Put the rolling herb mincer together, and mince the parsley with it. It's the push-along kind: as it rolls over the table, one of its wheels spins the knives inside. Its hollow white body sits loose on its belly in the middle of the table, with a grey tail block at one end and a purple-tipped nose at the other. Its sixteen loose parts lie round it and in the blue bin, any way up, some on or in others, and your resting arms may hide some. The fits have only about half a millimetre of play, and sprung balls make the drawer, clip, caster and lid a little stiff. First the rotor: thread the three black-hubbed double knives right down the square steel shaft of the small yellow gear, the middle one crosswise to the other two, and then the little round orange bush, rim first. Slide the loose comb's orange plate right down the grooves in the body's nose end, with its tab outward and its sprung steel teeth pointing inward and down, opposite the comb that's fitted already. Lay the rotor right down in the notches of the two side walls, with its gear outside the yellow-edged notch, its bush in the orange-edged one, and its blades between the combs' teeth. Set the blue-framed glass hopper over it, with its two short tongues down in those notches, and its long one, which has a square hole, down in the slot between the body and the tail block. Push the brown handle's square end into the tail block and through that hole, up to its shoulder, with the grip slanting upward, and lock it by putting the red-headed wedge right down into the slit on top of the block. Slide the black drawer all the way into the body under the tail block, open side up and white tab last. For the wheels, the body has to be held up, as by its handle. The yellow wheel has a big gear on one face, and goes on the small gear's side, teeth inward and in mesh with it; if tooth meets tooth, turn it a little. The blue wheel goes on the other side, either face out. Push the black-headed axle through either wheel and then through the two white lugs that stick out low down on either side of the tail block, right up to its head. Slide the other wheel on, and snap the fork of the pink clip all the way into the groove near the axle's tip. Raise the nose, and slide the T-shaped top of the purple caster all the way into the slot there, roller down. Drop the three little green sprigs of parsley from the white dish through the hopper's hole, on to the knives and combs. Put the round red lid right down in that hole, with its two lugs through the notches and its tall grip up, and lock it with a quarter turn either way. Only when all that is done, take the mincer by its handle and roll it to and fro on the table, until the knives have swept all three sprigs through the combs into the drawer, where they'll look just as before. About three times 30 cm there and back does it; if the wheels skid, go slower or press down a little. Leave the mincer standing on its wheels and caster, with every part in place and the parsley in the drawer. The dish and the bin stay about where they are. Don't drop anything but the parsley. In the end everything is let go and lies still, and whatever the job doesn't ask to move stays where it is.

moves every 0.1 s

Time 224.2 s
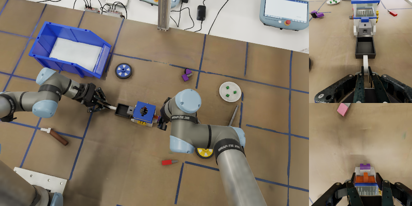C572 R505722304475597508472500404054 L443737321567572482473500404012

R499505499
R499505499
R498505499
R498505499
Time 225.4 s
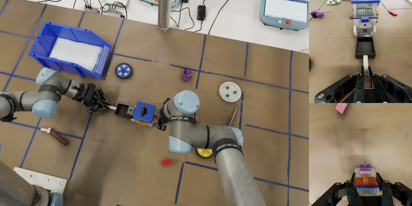C572 R504724304475597508472500404054 L443737321567572482473500404012

hold
hold
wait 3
R499504500
R498508501
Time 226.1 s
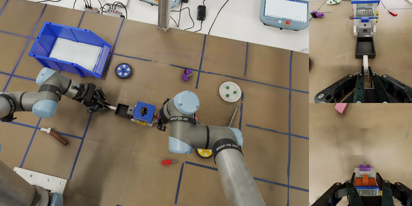C572 R504725304475597508473501404054 L443737321567572482473500404012

R498509501
R497511501
R497512501
R497512501
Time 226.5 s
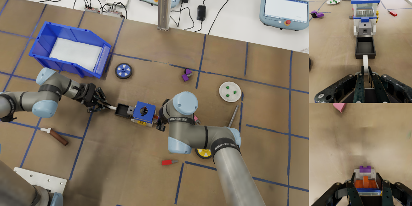C572 R503727304475597508473501404054 L443737321567572482473500404012

R497512501
R497511501
R497511500
R497510500
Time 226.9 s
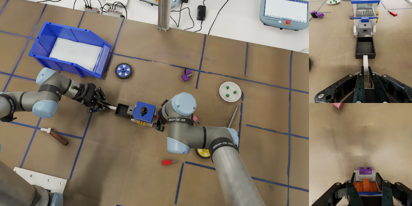C572 R503730304475597508473501404054 L443737321567572482473500404012

R498509500
R498507500
R499507501
R499506501
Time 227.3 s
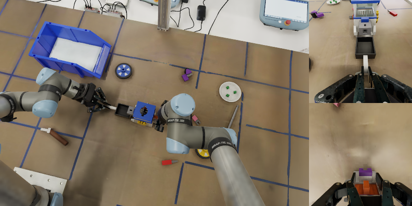C572 R502732304475597508473501404054 L443737321567572482473500404012

R499506501
R499506501
R499506500
R499505500
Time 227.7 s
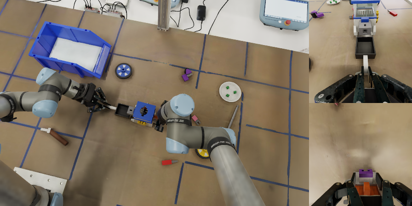C572 R502733304475597508473501404054 L443737321567572482473500404012

R499505500
R499504500
R499504500
R499504501
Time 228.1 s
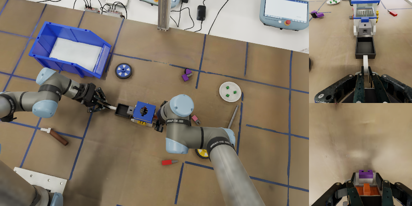C572 R502734304475597508473501404054 L443737321567572482473500404012

R499503501
R499504501
R499504501
R499503501
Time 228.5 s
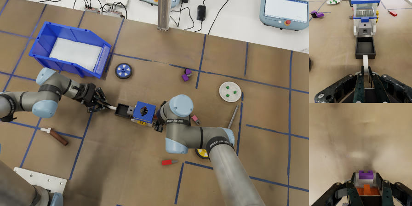C572 R501735304475597508473500404054 L443737321567572482473500404012

R499503500
R499503500
R499503500
R500502500499500500460
